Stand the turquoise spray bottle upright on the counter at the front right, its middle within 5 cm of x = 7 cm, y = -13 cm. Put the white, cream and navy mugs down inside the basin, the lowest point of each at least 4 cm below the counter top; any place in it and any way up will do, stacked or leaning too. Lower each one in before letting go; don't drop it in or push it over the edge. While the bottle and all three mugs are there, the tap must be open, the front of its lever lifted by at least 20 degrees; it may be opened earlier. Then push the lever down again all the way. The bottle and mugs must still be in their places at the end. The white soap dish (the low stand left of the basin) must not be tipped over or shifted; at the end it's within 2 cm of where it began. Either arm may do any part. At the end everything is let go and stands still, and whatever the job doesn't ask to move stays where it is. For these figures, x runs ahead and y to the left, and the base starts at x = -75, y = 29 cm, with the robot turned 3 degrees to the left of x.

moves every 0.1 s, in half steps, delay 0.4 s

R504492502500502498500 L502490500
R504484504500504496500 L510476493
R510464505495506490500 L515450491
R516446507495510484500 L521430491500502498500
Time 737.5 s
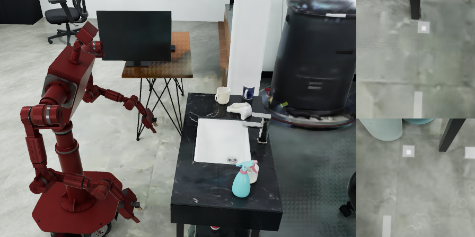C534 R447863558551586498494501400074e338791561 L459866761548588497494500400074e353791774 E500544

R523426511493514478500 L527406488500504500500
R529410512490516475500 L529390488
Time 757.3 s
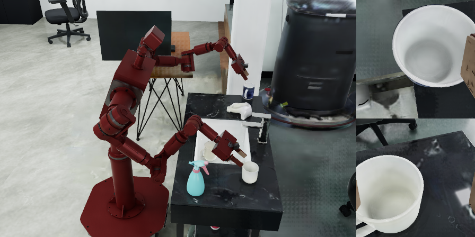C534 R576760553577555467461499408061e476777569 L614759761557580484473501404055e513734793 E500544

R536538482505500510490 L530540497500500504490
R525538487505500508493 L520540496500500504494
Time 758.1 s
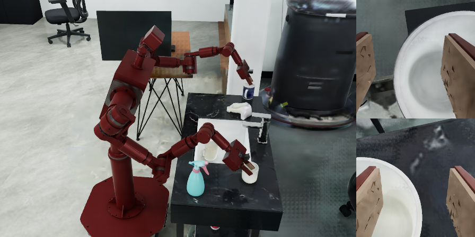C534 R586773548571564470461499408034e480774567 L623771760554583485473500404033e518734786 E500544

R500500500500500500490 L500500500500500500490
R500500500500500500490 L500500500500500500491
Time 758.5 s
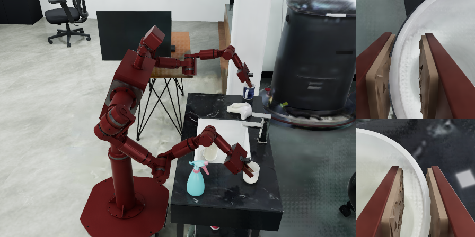C534 R587778548569566471461500408011e480774568 L623776760553584485473500404010e518736785 E500544

R496484502 L496482502
R485472510 L488468501
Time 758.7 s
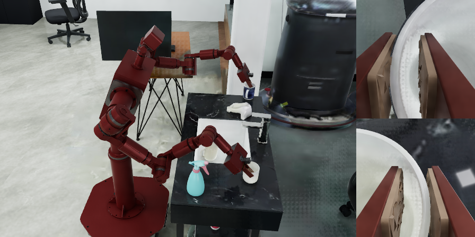C534 R587778548569566471461500408011e480774568 L624776760553584485473500404010e518735785 E500544

R476462517 L480452502
R479472514 L480462504
R485482512 L484476504
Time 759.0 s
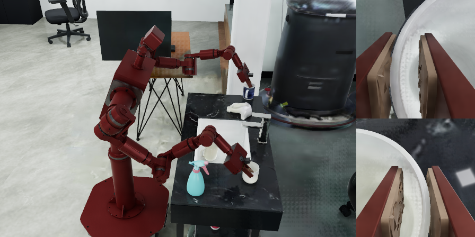C534 R586777548569567471461500408011e480773568 L623775760552584485473500404010e518735785 E500544

R490492505 L492490501
hold
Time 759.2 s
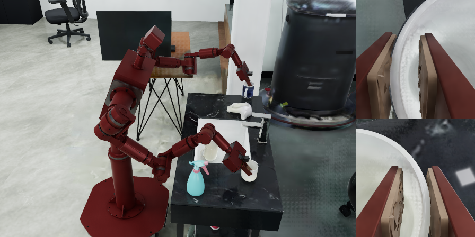C534 R584774549568567471461500408011e481773569 L621772760552584485473500404010e518734786 E500544

hold
hold
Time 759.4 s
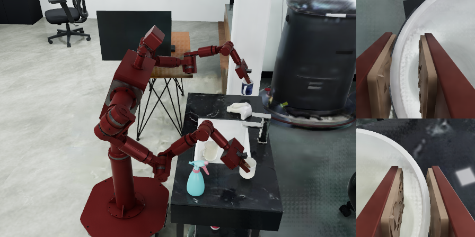C534 R582772550569567471461500408011e481773570 L619768761552584485473500404010e517733788 E500544

R499500512498496500490 L494498497
R498500522498492500490 L487498495500502500491
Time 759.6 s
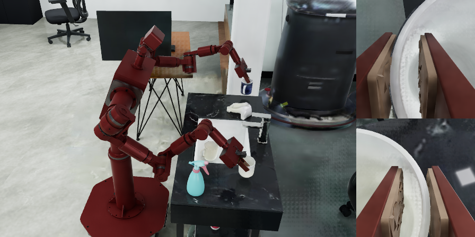C534 R582771551569567471461500408011e481773570 L619767761552584485473500404010e517733788 E500544

R495500549498484500490 L471498489502504500491
R493498571496478500490 L456500483502506500491
R490498598494472501490 L439500476502508500491
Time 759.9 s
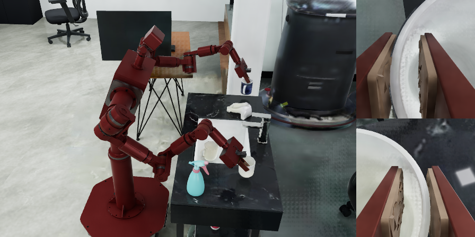C534 R581771551569566471461499408011e481773570 L618767761552584485473500404010e517733788 E500544

R488496616494466501490 L427498472502510500491
R489500626494464501490 L418498469502510500491
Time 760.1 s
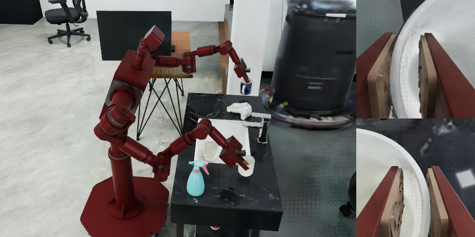C534 R581770554570566473465498406011e480773571 L616767760552584485472500404010e516734789 E500544

R491502626494466501490 L412498465504510500491
R497508625494462501490 L413498455504512500491
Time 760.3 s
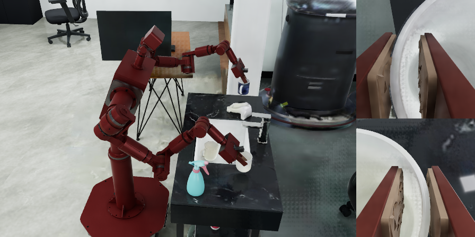C534 R580770563572566478474496403011e479774573 L611766757552584484469501405009e513736792 E500544

R503514622492458501490 L418498448502512500491
R509528604492458501490e503502492 L427498437502512500491e493524491
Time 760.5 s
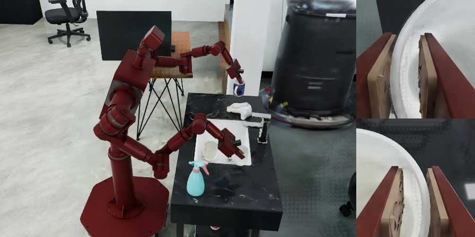C534 R579770576574566486487494401011e477774576 L603765753552584482466502406009e510738795 E500544

R513540585494458501490e506504479 L432500431504514500491e504524479
R517572563496474500490 L443500420504514498491
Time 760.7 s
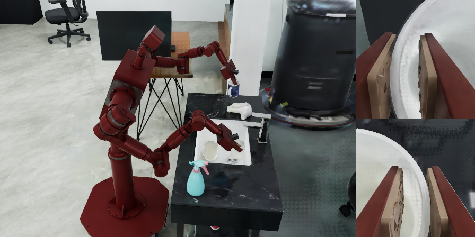C534 R579771589575566495501491400011e476774579 L594765749551584481462503408009e507740798 E500544

R517598550498492500490 L453498414504512500491
R509614533 L464498407504514500491
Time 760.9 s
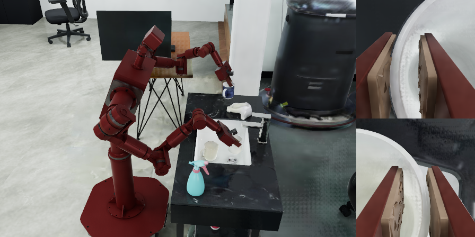C534 R579773602575566505517488402011e476774580 L585765743550584480458504409009e505742798 E500544

R508614517 L472498404504514498491
R505596508 L484500403502512498491
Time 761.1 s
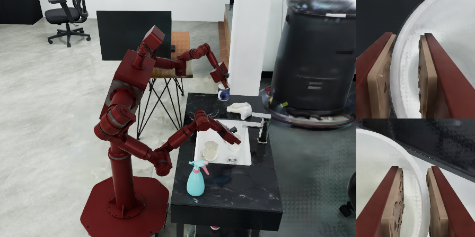C534 R581778611573566514530486406011e476775579 L578765736550584479454505411009e505745796 E500544

R504574504 L492500400502512500491e536510420
R502554502 L500502400504512500491e535508414
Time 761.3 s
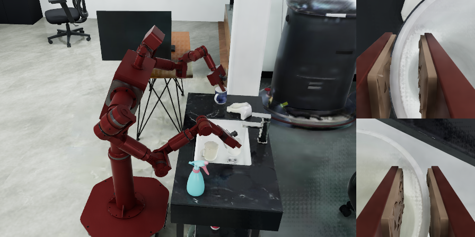C534 R583790616573567515533485407011e473777579 L573765727548585478450506414009e508746792 E500544

R500540500 L506504399502514500491
R500530500 L514504402502512498491
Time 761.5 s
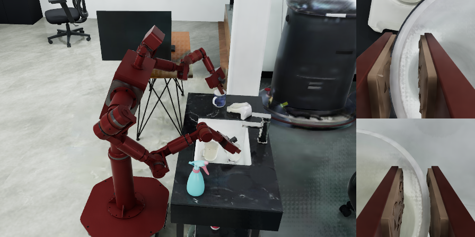C534 R583801617573567515533485407011e470779578 L571765717548585477446507416009e512746785 E500544

R500524500 L520504403502512498491
R500512500502500500520 L524506403502512500491
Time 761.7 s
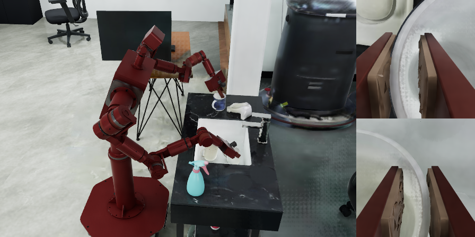C534 R584808618573567515533485407011e468780578 L570766706547585476442508419009e516747777 E500544

R500502498500500500520 L526506403504512500491
R498486498500500500507 L527518407504512498491
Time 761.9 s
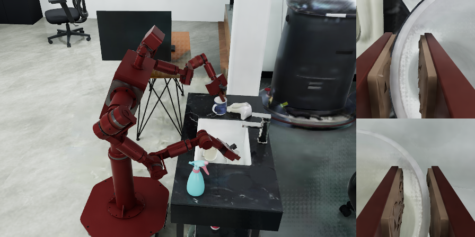C534 R584812618573567515533485407011e468780578 L571766696546585474439509422009e519746769 E500544

R494472499 L527528409502514498491e505498427
R487444491 L526546421502510500491
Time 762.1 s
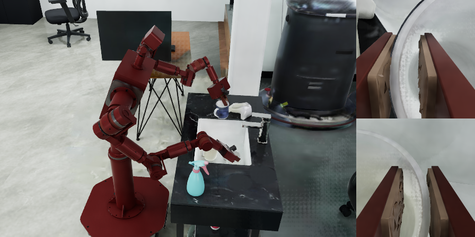C534 R584814618573567515533485407017e467781577 L574767686545585473435510424009e522745762 E500544

R480420484502502498500 L523562429502506500491
R469416453507512491507 L521576446
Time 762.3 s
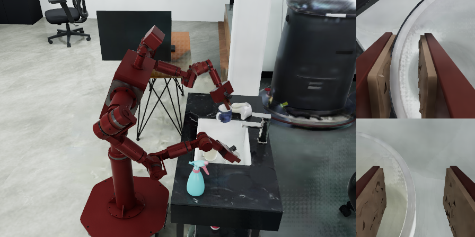C534 R584814618573567515533486407031e467781577 L577769676544585472432511428009e524743754 E500544

R458418424513520487507 L518584458
R452422408514524484508 L515590470
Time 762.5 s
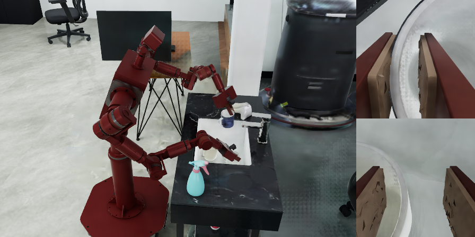C534 R583810617573567515533486407031e467781577 L580772667543585471429512431009e524743747 E500544

R452422404514526482507e452526465 L512592479
R457434416512522485507e464520465 L510578485
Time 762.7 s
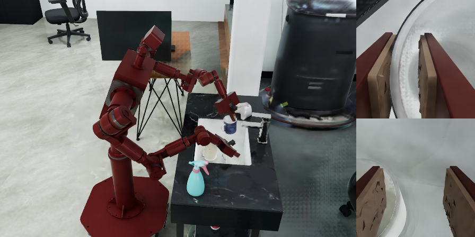C534 R581800615575565515531487406033e466782577 L583779660543585470428513432009e523744741 E500544

R464442427511518487505 L507566487
R475462450507514493500 L503550490
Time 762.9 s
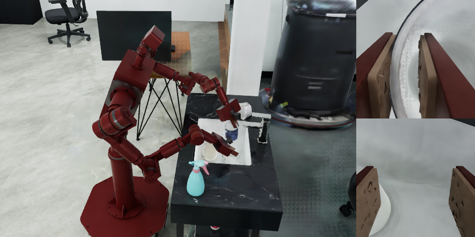C534 R576791606579560512522490403039e461784575 L585788656543585470428513432009e521747738 E500544

R485478469504508496500 L503536494
R493490487 L502528498
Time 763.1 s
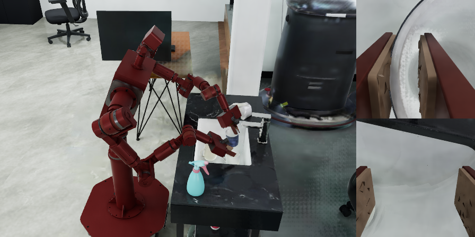C534 R571783596584554508513494401046e456787572 L586798654543585471428513432009e519750736 E500544

R498498496 L500526498
L500522498
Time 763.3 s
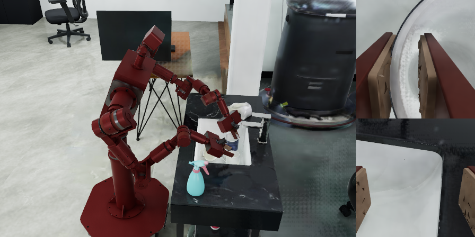C534 R568777589586550504506498400049e453788570 L587805653543586471427513432009e518752735 E500544

L500518498
L500508500
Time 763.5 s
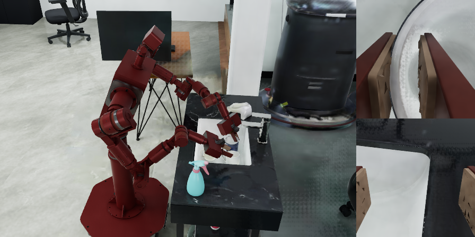C534 R566776587587549503504498400049e452788569 L587808653543586471427513432009e517753734 E500544

hold
hold
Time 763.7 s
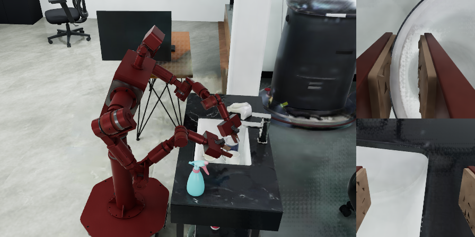C534 R566776587587549503504498400049e452788569 L587810653543585470428513432009e516754734 E500544

hold
hold
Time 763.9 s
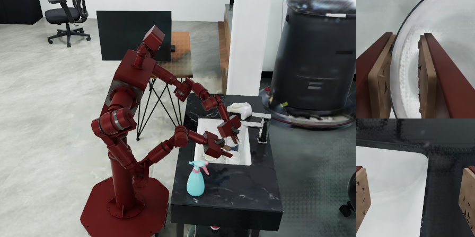C534 R566776587587549503504498400049e452788569 L587812653543585471428513432009e516754733 E500544

L500500500500500500521
L500500500500500500521
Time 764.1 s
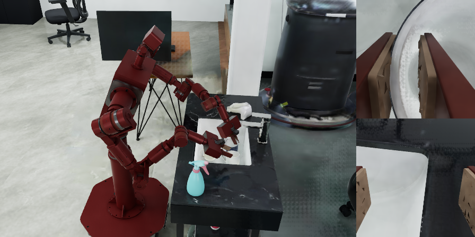C534 R566776587587549503504498400049e452788569 L587813653542586471427513432009e516755733 E500544

L500500500500500500508
hold
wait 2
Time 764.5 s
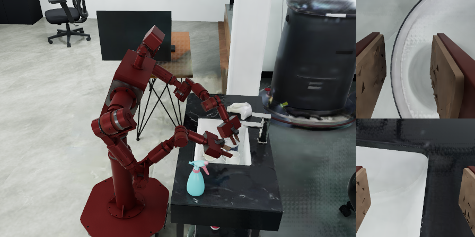C534 R566776587587549503504499400049e452788569 L587813653543586471427513432026e516755733 E500544

L498486500
L496474502
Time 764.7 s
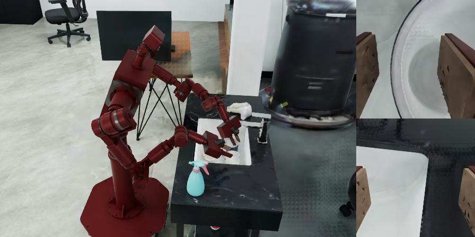C534 R566776587587549503504499400049e452788569 L587813653543586471427513432030e516755733 E500544

L494446505
L493422507
L488398501486488483506
L484384498475476468506
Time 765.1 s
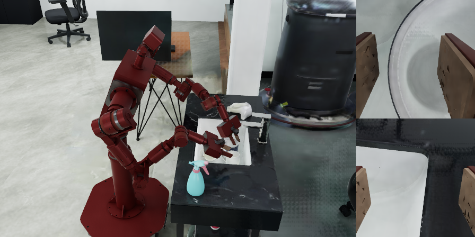C534 R566776587587549503504499400049e452788569 L586811652543586470427513433030e516754734 E500544

L482384500474474463508
L481380496474474461507
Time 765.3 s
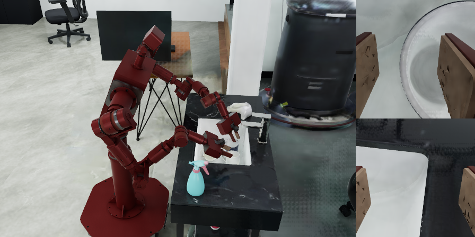C534 R566776587587549503504499400049e452788569 L586804653543585471427513433030e517753735 E500544

L491386487471472459509
L500392478471472459507e474526461
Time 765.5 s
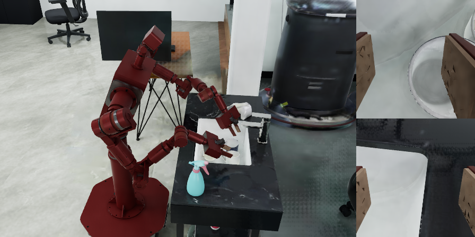C534 R566776586587549503504499400049e452788569 L585792652552579467433514427035e518753738 E500544

L510404465472474461508
L519412456472474461507
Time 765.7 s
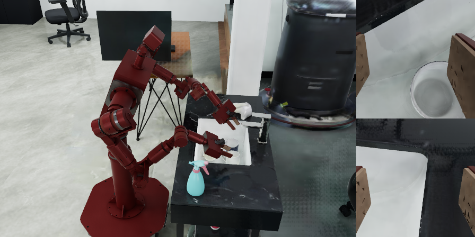C534 R566776586587549503504499400049e452788569 L583779652566567466443515419041e516756740 E500544

L529430453476476464507
L533444452479478468505
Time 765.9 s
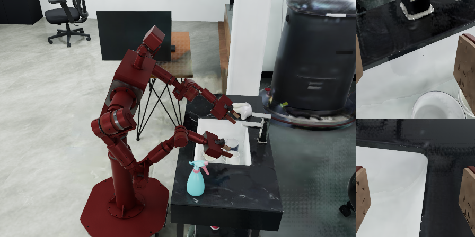C534 R566776587587549503504499400049e452788569 L583767651579552468455513412048e513759738 E500544

L524464463486486479500
L514480476493492487500e509474475
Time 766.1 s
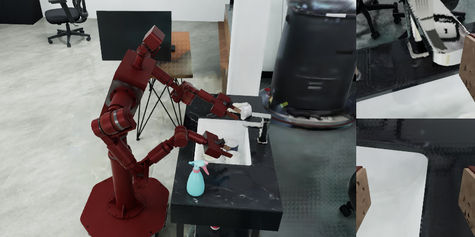C534 R566776587587549503504499400049e452788569 L585757647589536472467509406054e511760732 E500544

L507492489497496494500e511480493
L502494498
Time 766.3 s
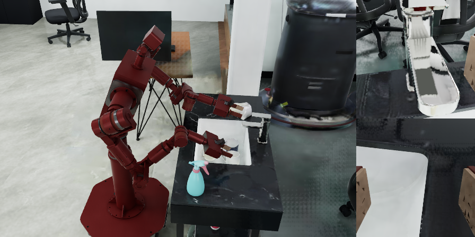C534 R566776587587549503504499400049e452788569 L588751642595523478476504403059e510759725 E500544

hold
hold
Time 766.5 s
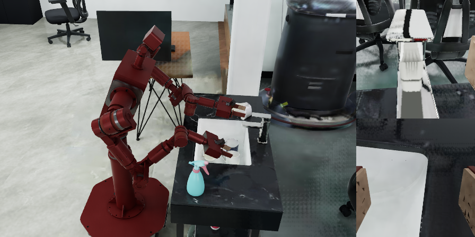C534 R566776587587549503504499400049e452788569 L590747638597515481481500402060e509758720 E500544

hold
L510502499
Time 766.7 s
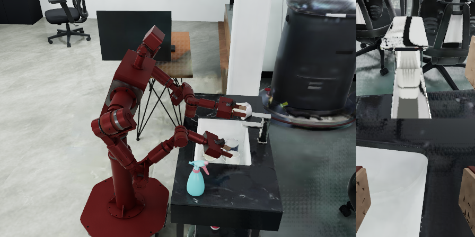C534 R566776587587549503504499400049e452788569 L591747637597513482481501402060e511756719 E500544

L518504498500500498500
L532508497498500496500
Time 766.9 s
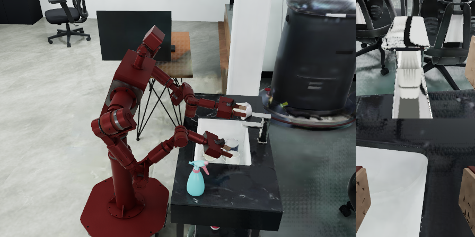C534 R566776587587549503504499400049e452788569 L591747637597513482482501402060e511756719 E500544

L544512493499500494500
L548512493499500494493e518474498
L548512493499500494493e518472496
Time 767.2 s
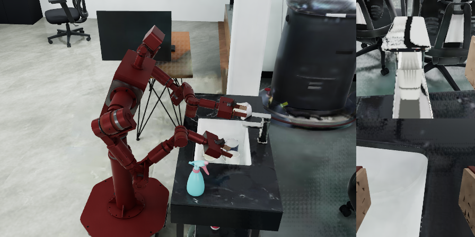C534 R566776587587549503504499400049e452788569 L592747637597513482482501402060e511755719 E500544

L538506494
L524504495500502496500
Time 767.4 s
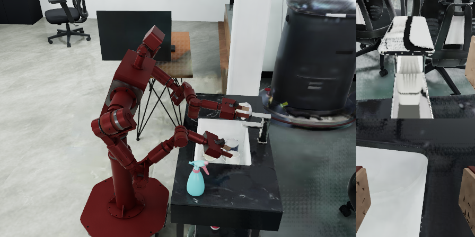C534 R566776587587549503504499400049e452788569 L596748637598512482482500402060e512754719 E500544

L512500497500502498479
L502500500500500500479
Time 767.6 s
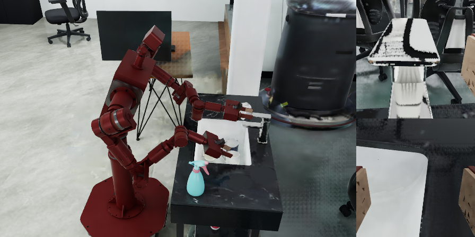C534 R566776587587549503504499400049e452788569 L601750636598509482482500402055e513752719 E500544

L500500500500500500493
L500500498500500500494
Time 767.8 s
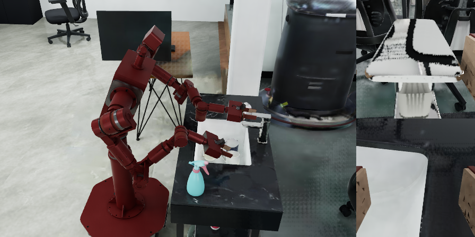C534 R566776587587549503504499400049e452788569 L605751636598508482482500402054e514750718 E500544

L500500500500500500493
hold
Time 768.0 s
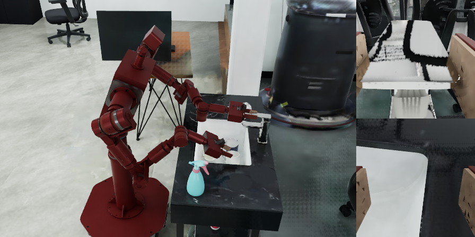C534 R566776587587549503504499400049e452788569 L606751636598508481481500402040e514750718 E500544

L500496500501500506490
L502492500503500512490
L504486498505500526504
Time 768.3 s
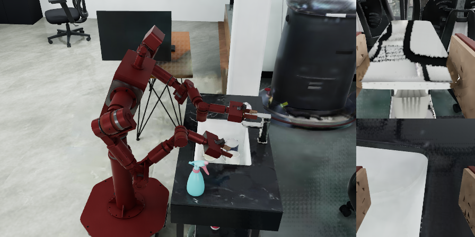C534 R566776587587549503504499400049e452788569 L606750636598508482481500402040e514750718 E500544

L508480497506500538500e529438487
L510476497506500542490e532418481
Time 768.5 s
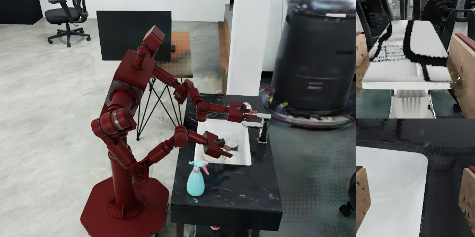C534 R566776587587549503504499400049e452788569 L606750636598508482481500402040e514750718 E500544

L512472497507500544490
L510478497504500534504
